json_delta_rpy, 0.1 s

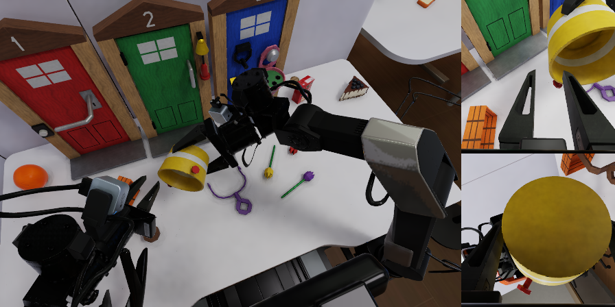R 314 69 224, -1 94 -35, -28 -34 -90, 83. L 283 150 243, 73 -59 -35, -64 -76 -7, 26. Camera 66 70 677, 46 -16 -88, -34 -94 0

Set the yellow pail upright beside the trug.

{"right": {"grip": 0.45}, "left": {"position": {"x": 4.1, "y": -4.3, "z": -2.0}, "rotation": {"roll": -0.5, "pitch": -0.9, "yaw": 0.0}, "grip": 0.27}}
